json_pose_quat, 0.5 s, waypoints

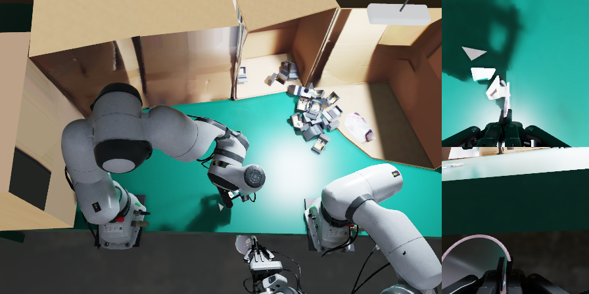R -99 -132 -110, 92 11 -37, 8 -99 -10, 7. L 92 -42 36, 20 11 -97, 87 43 23, 3. Camera -300 29 1284, 42 -1 -91, 2 -100 1
{"right": {"position": [-0.099, -0.132, -0.110], "rotation": [0.063, -0.827, -0.007, -0.559], "gripper": 0.007}, "left": {"position": [0.092, -0.042, 0.036], "rotation": [0.058, 0.523, 0.844, 0.102], "gripper": 0.003}}

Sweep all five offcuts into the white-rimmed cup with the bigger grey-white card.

{"right": {"rotation": [0.064, -0.827, -0.008, -0.559], "gripper": 0.000}, "left": {"position": [0.112, -0.028, 0.038], "rotation": [0.060, 0.517, 0.849, 0.094], "gripper": 0.000}}
